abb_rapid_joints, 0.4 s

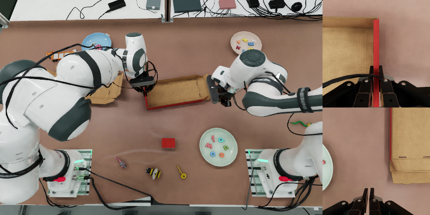R joints 94 -19 -54 -153 -26 138 -37, 299 -255 147, -1 -1 -100, 99 13 -1, 7. L joints 114 -38 -149 -108 -40 117 158, 385 137 38, -41 -5 -91, -16 99 2, 10. Camera -12 26 938, 33 2 -94, -1 -100 -2
T_ROB_R: MoveAbsJ [93.8,-18.6,-54.0,-152.9,-25.7,138.2,-36.7], vmax, fine, tool0;
T_ROB_R: g_MoveTo 7.5;
T_ROB_L: MoveAbsJ [113.7,-38.0,-148.7,-107.9,-40.2,116.8,157.9], vmax, fine, tool0;
T_ROB_L: g_MoveTo 9.9;

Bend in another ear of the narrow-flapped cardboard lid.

T_ROB_R: MoveAbsJ [103.9,-3.0,-63.1,-150.8,-8.8,148.9,-50.3], vmax, fine, tool0;
T_ROB_R: g_MoveTo 0.0;
T_ROB_L: MoveAbsJ [113.0,-36.6,-149.0,-108.4,-39.8,115.6,157.7], vmax, fine, tool0;
T_ROB_L: g_MoveTo 0.0;
